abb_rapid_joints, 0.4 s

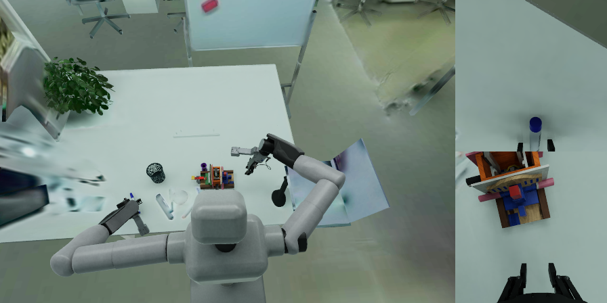R joints 88 47 -105 -88 45 43 48, 448 -144 109, 2 30 -95, 97 -25 -6, 31. L joints -89 94 131 -108 65 -8 -36, 329 483 18, 44 23 -87, -47 88 0, 37. Camera -170 4 1345, 51 -3 -86, -6 -100 0
T_ROB_R: MoveAbsJ [88.5,46.5,-105.5,-88.1,45.0,43.0,48.4], vmax, fine, tool0;
T_ROB_R: g_MoveTo 31.1;
T_ROB_L: MoveAbsJ [-88.8,93.8,130.8,-108.5,65.0,-8.3,-35.8], vmax, fine, tool0;
T_ROB_L: g_MoveTo 36.8;

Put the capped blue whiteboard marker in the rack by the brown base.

T_ROB_R: g_MoveTo 32.1;
T_ROB_L: MoveAbsJ [-88.6,93.3,131.0,-108.0,64.8,-8.1,-35.6], vmax, fine, tool0;
T_ROB_L: g_MoveTo 0.0;
